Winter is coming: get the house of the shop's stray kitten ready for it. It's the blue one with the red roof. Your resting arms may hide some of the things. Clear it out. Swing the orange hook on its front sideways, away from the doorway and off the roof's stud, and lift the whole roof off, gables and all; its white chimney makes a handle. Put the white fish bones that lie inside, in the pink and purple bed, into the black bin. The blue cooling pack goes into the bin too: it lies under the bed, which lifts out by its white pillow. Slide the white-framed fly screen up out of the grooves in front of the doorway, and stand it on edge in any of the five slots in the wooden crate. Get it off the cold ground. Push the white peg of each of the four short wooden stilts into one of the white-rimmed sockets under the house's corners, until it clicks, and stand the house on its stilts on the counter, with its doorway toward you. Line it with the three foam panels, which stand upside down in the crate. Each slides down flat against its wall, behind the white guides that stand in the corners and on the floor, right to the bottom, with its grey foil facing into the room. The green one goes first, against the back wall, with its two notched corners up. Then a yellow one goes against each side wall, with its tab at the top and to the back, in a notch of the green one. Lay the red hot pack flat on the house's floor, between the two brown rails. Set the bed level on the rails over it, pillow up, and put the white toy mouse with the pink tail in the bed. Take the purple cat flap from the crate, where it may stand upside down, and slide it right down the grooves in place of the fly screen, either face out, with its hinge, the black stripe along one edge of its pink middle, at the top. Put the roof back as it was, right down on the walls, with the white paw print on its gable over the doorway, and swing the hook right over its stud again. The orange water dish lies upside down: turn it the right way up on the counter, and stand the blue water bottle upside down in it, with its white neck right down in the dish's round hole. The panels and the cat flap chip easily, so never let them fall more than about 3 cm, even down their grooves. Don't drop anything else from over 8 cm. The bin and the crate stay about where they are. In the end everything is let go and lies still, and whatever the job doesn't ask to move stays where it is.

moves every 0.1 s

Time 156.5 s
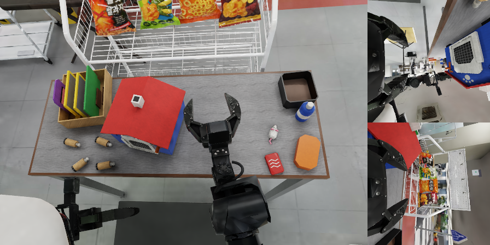C567 R496670345488514598599499512093e521649196 L448692263598513517515401492093e387644187

R493498490495501503460
R485495480490501507460
R474488468485502512460e503494482
R469485460481503514460e500494485
R463481456481501514466
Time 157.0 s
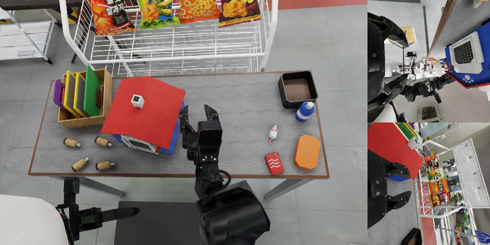C567 R486669330488539591598519505042e519647190 L448692263598513517515401492093e387644187

R465481457481502514476
R469482458480503514488e465503503
R470481459480504515500e485506513
R474485463482503513500
R472491462481503513500
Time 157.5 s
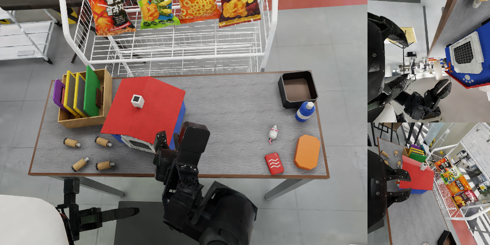C567 R469662307478566572590543488025e508648191 L448692263598513517515401492093e387644187

R476504467483503511500e503501502
R477516474486502509500e505497492
R486528481491500505500
R491532489496499503500
R498527493497500501500e522495491
